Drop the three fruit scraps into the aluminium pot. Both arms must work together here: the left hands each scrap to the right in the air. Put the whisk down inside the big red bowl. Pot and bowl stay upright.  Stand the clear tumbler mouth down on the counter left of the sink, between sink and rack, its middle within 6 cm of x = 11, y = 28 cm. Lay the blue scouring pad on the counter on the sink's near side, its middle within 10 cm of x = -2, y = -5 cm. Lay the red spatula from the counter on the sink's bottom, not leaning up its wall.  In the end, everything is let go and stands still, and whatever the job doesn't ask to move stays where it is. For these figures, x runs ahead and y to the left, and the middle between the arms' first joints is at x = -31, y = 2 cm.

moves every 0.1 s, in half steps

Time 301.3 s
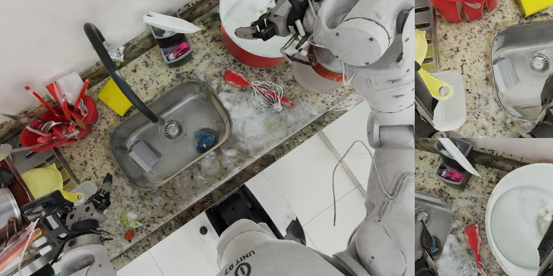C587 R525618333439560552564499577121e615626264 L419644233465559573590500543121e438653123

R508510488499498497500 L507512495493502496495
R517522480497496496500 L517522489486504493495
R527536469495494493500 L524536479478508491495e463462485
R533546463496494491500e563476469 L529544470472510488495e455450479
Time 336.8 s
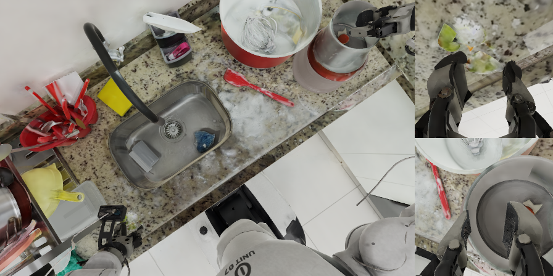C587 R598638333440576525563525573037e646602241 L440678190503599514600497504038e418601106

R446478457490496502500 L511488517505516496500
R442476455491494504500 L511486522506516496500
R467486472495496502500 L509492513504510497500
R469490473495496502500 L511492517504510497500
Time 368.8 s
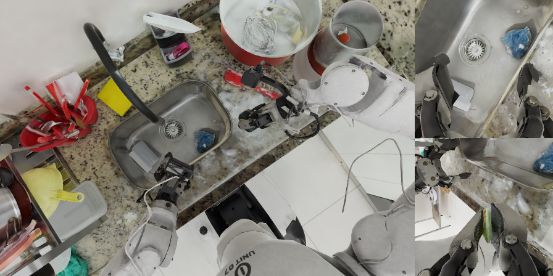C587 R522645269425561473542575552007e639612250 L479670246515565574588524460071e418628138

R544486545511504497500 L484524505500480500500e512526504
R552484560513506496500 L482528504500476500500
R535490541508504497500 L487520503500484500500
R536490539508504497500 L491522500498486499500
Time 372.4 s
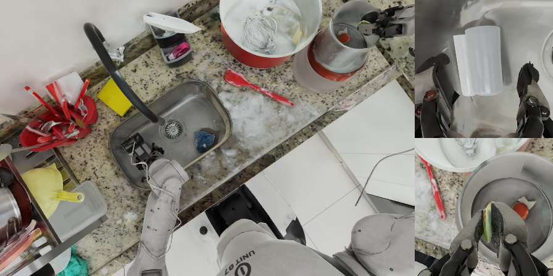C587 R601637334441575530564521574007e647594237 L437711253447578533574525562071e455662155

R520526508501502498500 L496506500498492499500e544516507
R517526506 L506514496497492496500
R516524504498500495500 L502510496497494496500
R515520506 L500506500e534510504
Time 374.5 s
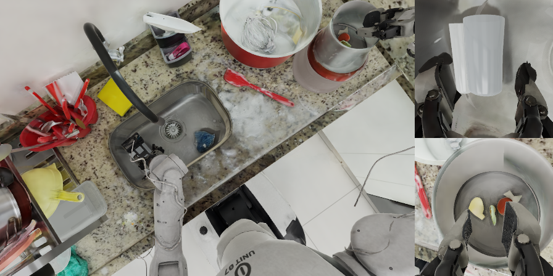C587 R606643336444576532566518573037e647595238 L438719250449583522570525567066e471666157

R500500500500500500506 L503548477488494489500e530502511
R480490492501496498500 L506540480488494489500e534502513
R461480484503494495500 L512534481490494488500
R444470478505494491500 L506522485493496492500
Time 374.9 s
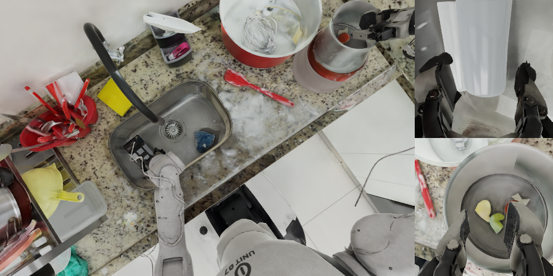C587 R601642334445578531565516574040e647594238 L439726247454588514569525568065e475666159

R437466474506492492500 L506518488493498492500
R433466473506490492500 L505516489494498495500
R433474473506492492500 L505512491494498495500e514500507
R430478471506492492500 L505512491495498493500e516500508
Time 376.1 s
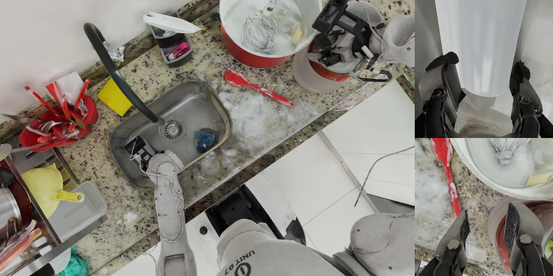C587 R569640319455583532557499582040e647594238 L440729245459591509569525568054e477665161

R436534463504490493500 L502508492
R458522476503494495500e494526515 L502508492
R458526476504494497500 L499498497502500501490
R454532476505494496500 L495490504504502505490
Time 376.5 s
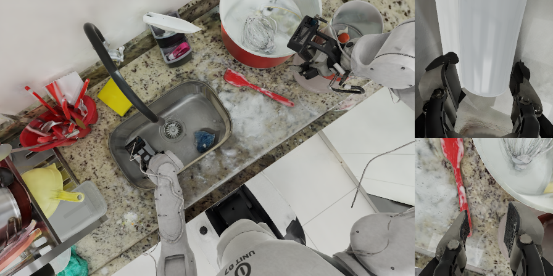C587 R560647314458585532553494584040e645598242 L440729244458590509569525568054e477666160

R444538469505492496500 L493482510505502507490e512502495
R463528476504494497500 L495484509506502505490e513502497
R465534480502494496500 L500480513507502504490
R463548484504496493500 L494472515509502509490
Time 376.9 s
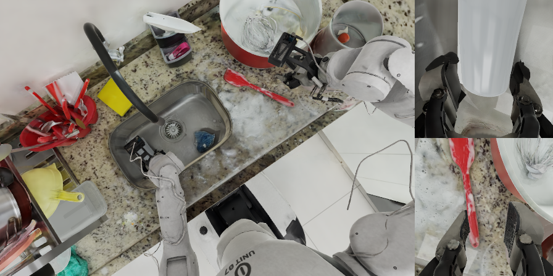C587 R554653311459585534551490586040e643603245 L439727246455589513569525568054e479666160

R452560475503492495500 L491464522512504511490
R467542481502494496500 L497478514508502506490
R478542491502496496500 L498480508506502505490
R481544502503496495500 L500476509506502505490
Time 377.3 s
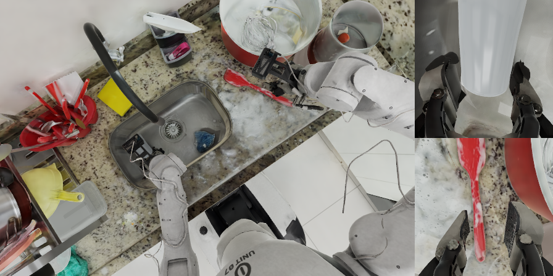C587 R547663308462586535546485587040e640612249 L438721249451585519569525568054e479667158

R480548499 L500476509506502505490
R484538501501498498500 L501480507504502505490
R488530501501498498500 L500484504
R493526501499498497500 L500490504
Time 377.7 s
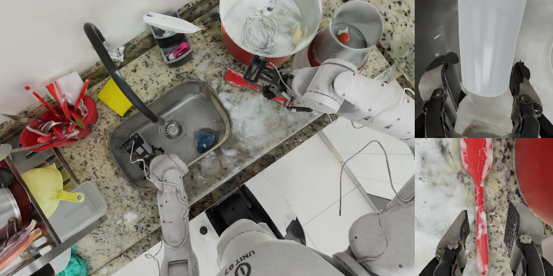C587 R544671309463586535544484588040e637617251 L438718250449583522569525568054e479667158

R496520503 L499496502e511500501
R497516501501498498500 L499496502e513500502
R497514501
R497514501
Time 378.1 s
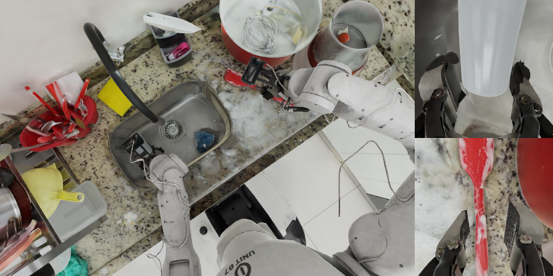C587 R544674309464586535543483588040e636619251 L438717250449583522569525568054e480667158

R497514501501500498500
R497514501
R497510501
R499504502
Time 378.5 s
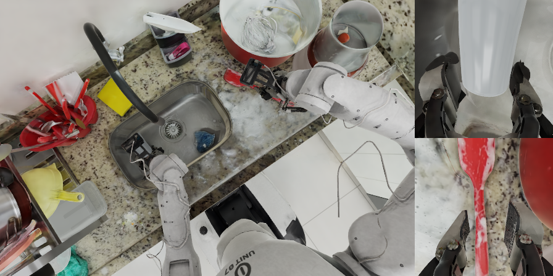C587 R544676309464587535543482588040e635620251 L438717250449583522569525568054e480667158

hold
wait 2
R498518499 L500490500505504503490
R496534498 L497480501512510504490
R498550495 L496468498516518504490
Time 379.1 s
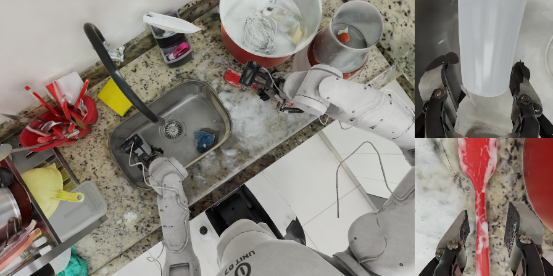C587 R543680309464586536543482588040e635621251 L438714251449581530572522566054e480668154

R498552495 L497458496521522504490
R500542496 L498450495524522506490
R500530496 L499448493524524506490
R500520500 L501448489525524504490
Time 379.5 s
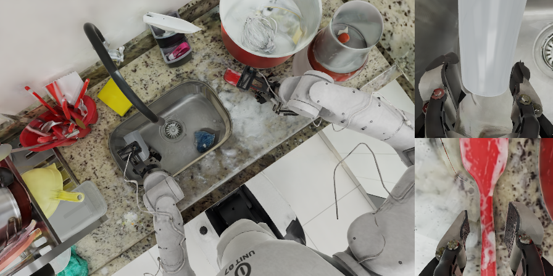C587 R543687309464586535543482588040e634623251 L438703251453572552582514555054e478670141

R500518500 L501448489528522503490
R501510498 L505448487529520501490
R502508496 L506450483527520500490
R504508497496502498460 L509450482528518498490
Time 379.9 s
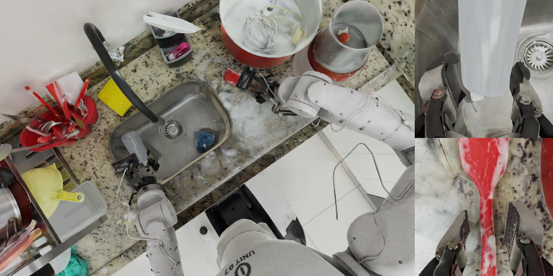C587 R542688309464586536543482588040e634624251 L439693250461560570589505545054e476670129

R504508497496502498460 L513450484529516497490
R505506498499500497473 L516454481529516492490
R502504496499500497482 L517458480529514488490
R502504496498500499483 L518462478528510485490
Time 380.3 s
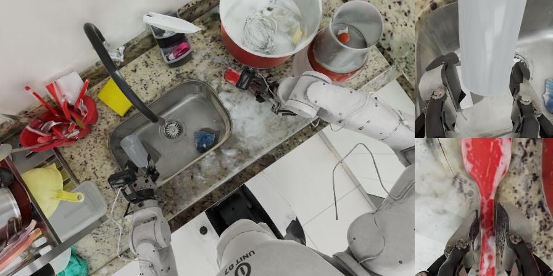C587 R542688309464586536543482588018e634624251 L443683248474544586594491533054e477668117

R502504496498500499483 L520464479527510482490
R502482496 L521468477524508479490
R502462496 L517470475523506478490
R500446500 L517474475523506476490
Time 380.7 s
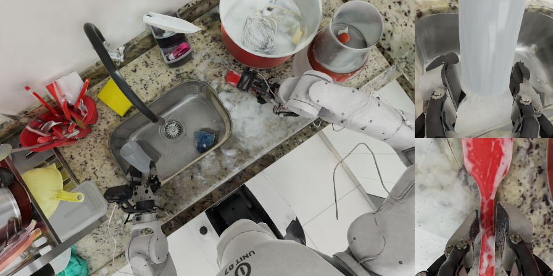C587 R543686307466588533543484589018e634623251 L449674243487528595592468522054e481665108

R495434511 L515476474523506473490
R495454511 L511484479515504479490
R495474509 L506490485510502485490
R496484507 L505492489508502488490
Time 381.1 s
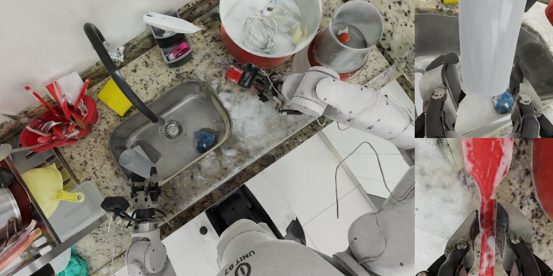C587 R543681308465588534543483589018e635622251 L451670240493518598587454515054e485663104

R496484507 L505494489505502489490
R496484507 L504496493504500493490
R496486507 L504494493505500491490
R497490505 L506492492507502490490
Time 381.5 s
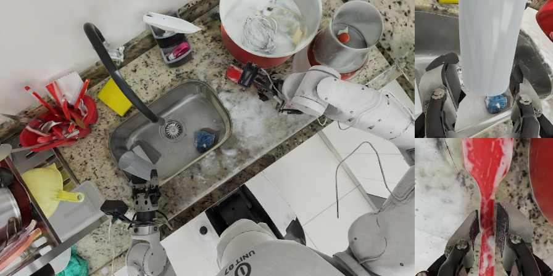C587 R543680308465587534543483588018e635621251 L452669238495515599584448512054e486663103

R498494504 L504494493506502492490
R499496502 L500500496
hold
hold
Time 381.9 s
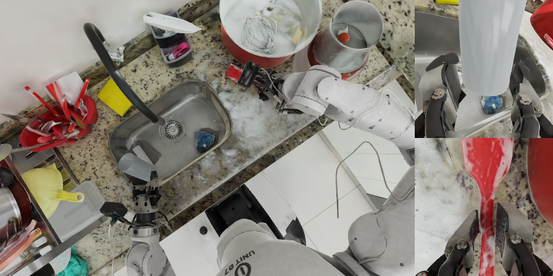C587 R543679309465587535543482588018e634621252 L453668237496513599583445510054e487662102

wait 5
R496492500502494496490 L502494492503500495490
R490484497501486494490 L503486481508502488490
R462484487500478491490 L505476469514504480490
R440488481501472489490 L505472460517506475490
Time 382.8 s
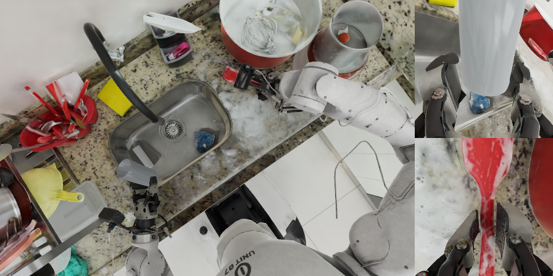C587 R539677307466589531531479593018e631624254 L454664233500505600576435503054e489660099

R453494483500482496490 L500486473510502485490
R454502485499486497490 L498490479506502488490
R445512481499484493490 L504480475509504482490
R425514471499480493490 L504480471512504481490
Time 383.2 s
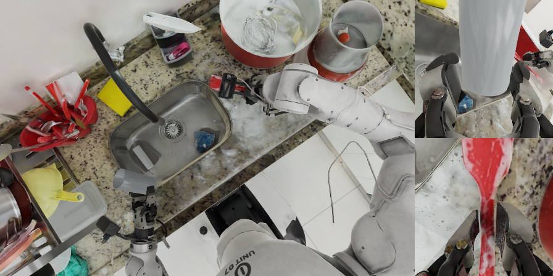C587 R528677303466590527519478596018e622630258 L454660228502497600567426496054e490658095

R455508482500488496490e467498521 L503490481507502490490
R457510483499488497490e471492521 L500492482505502489490
R449514485501486494490 L501484476509504482490
R430520473501482494490 L501482471508506480490
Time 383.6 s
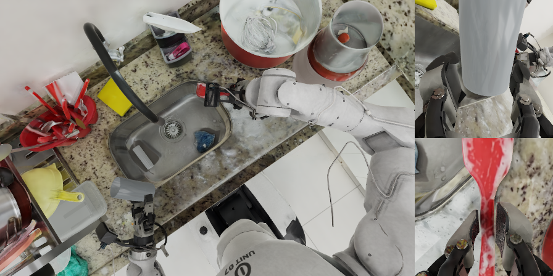C587 R520679300466591525510477597018e614632262 L454657224503490599560420491054e491656093

R455512482499490497490 L502492483504504488490
R457514483499490497490e466492518 L501490485505504489490
R447518482501486494490e453488521 L501484480509504482490
R431522472501482494490 L498486477508504480490
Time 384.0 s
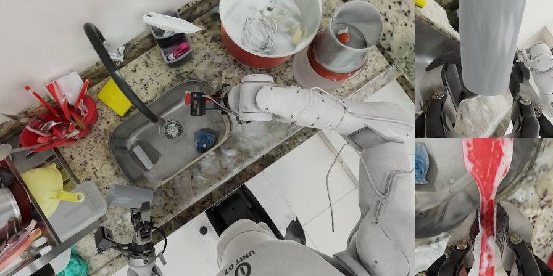C587 R507682296467592522499477597018e604632266 L454653219504483598547414483054e491654090

R457514483499490497490 L503496486504504488490
R459516484499492497490 L502496487502504487490
R448520483500488496490e450490515 L499490484506504480490
R432524470500482496490e438486516 L497490480506506479490
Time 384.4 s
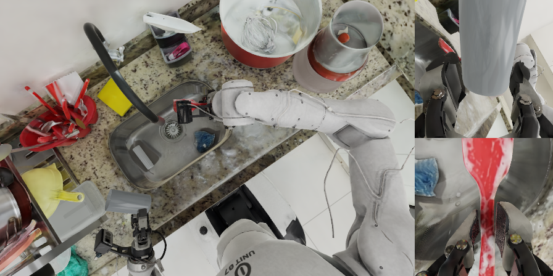C587 R497685292466592519491477597018e595633268 L453651216504478598535409478054e491652088

R460514486502490496490 L500496487504504488490
R460516486499492497490 L499498488501502489490
R447522482499488497490 L497494487505504482490
R431526472499484497490e437492504 L498492486505506478490
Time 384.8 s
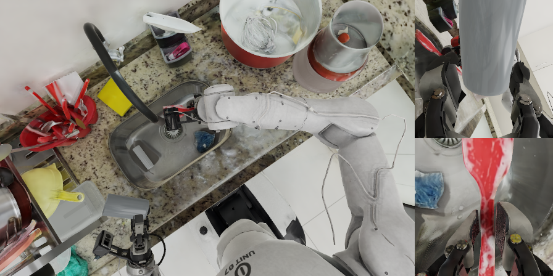C587 R489688289466593516484477596018e587632268 L452650214503475597526407475054e490651086

R460516482501490498490e463484506 L500498491502504487490
R465520489501490498490 L499500493502504487490
R452530484500486500490 L496496491504504479490
R437538474499482502490 L495498488503506477490
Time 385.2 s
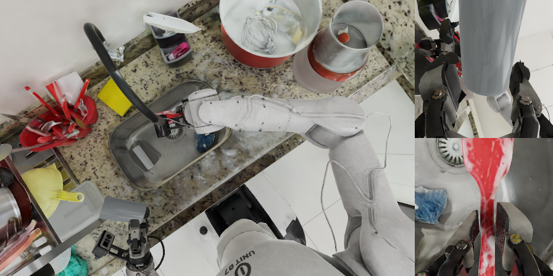C587 R477693285464592513474477594018e577631268 L451648211502471596510405471054e489649085

R463526484500490500490 L499502493500504487490
R472536488497490501490 L498502495500504487490
R463552485496484503490 L496498495501504480490
R456564480496482503490 L494500495500506478490
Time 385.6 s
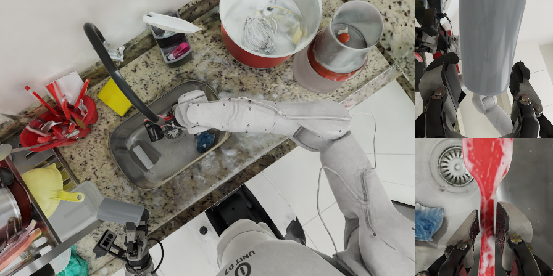C587 R468699284460591509465476591018e570633266 L449647210500469595497405469054e489648083

R464574477496482503490 L496500495501506476490
R471580483495482504490 L495500497501504476490
R475584483494482504490 L495500497501504476490
R489558486496490500490 L501502498500504487490e488494494
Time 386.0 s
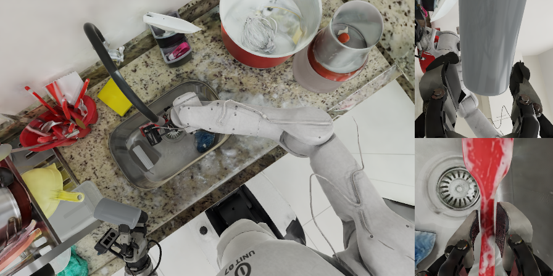C587 R461711282455589502455476586018e563636263 L447647209496468595480407468054e488647083

R495558488496488503490 L499502502498506486490e485494494
R488572487495482506490 L495500502500506478490
R496584487494484504490 L495498502500504478490
R500576487496486503490 L491500504498506472490
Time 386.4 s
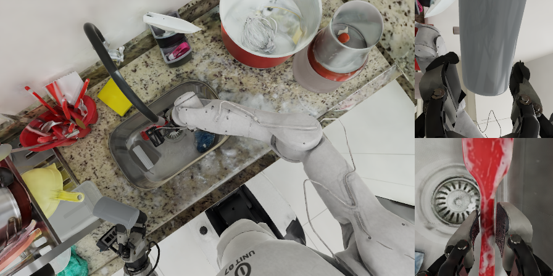C587 R457721281450586495447474581018e558638259 L445647209494469595465412469054e486647082

R505570489496486503490 L487500507497506467490
R510562489496492500490 L487500509498506465490
R511550492 L486496511498506465490
R507542490 L486498515495506466490
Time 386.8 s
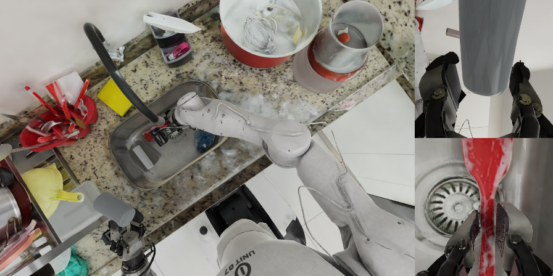C587 R457730282448585491444474579018e553640256 L441648211489474596441424473053e485647082

R506542488 L486498515495504466490
R508532488499498497524 L485500517495504466490
R508520488499498497524 L484500519495504466490
R507514490499500497520 L485500521492502467490
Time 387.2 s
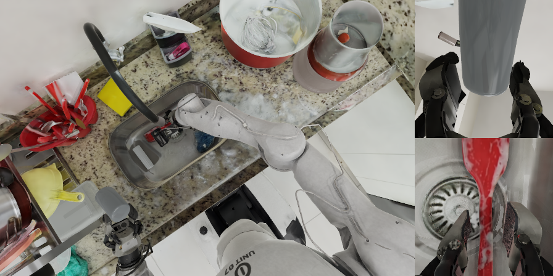C587 R457733281449585491444474578038e551641254 L437650214485483597423441478053e484648083

R507514490 L486500520492502467490
R509492482 L486502520492502467490
R514470478 L483504520490502466490
R519466480495512497540 L483506520490500468490
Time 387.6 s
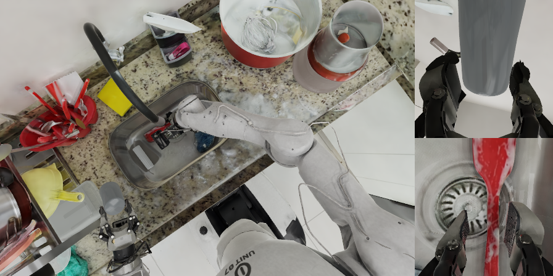C587 R459729279450586491445476580047e556641257 L433652218482495598410462482053e483650085

R522472487494524495540e548496525 L483506520489498469490e503522524
R525494486490530493540e534504513 L483508516487498469490e502522526
R529510488492530489540 L482508513486496470490
R527514491490534488531 L479512510482496473490
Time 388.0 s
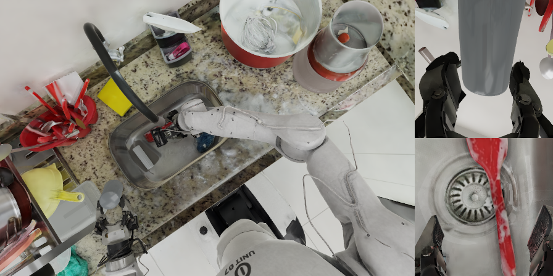C587 R464727278454589498463483591105e563641260 L429657220480512597403482482053e482654090

R528518485488534487517 L481514506481496472490
R529516488490534488500 L481512502481494477490
R531514487489534490500 L483512498481492479490
R532514485488532489500 L487512498487494486490
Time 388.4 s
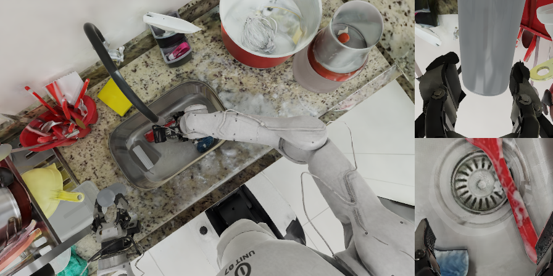C587 R468728277460591503484490598115e565644259 L426661220479528593402497479053e479656093

R532512485488532487500 L492512498490498493490
R531510484488534487500 L496516500494500495490
R531510484488534487500 L496518500
R532510485488534487500 L499522502
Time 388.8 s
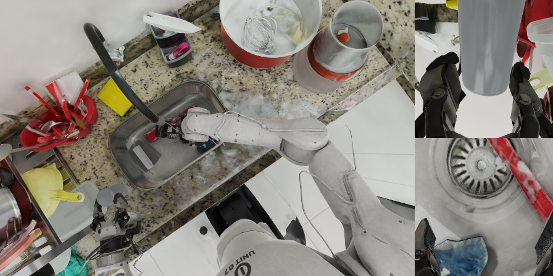C587 R475729276470595505511498599115e567646258 L424665219478534592403500477053e478657093

R533508483488534487500 L504522502
R534506482488532487500 L504514502498500499523
R534506482488532487500 L504506502498500499523
R536504482488534487500 L504502502500500500519
